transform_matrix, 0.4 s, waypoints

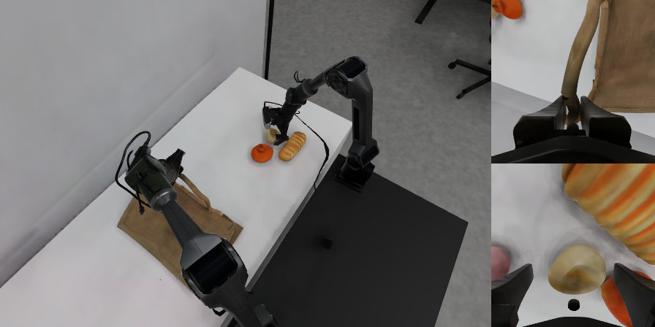R 344 -337 38, 21 16 -96, -65 76 -1, 98. L 420 121 281, 25 -41 -88, 0 91 -42, 16. Camera 13 324 1021, 30 -41 -86, -81 -59 0
right matrix: -0.732 -0.648 0.208 0.344 -0.627 0.761 0.164 -0.337 -0.265 -0.011 -0.964 0.038; gripper: 0.098
left matrix: -0.968 0.004 0.251 0.420 -0.102 0.907 -0.409 0.121 -0.229 -0.421 -0.877 0.281; gripper: 0.016

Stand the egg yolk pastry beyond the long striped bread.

right matrix: -0.730 -0.599 0.329 0.321 -0.623 0.781 0.040 -0.321 -0.281 -0.176 -0.943 0.094; gripper: 0.099
left matrix: -0.968 0.005 0.251 0.420 -0.102 0.907 -0.409 0.121 -0.230 -0.421 -0.877 0.281; gripper: 0.011
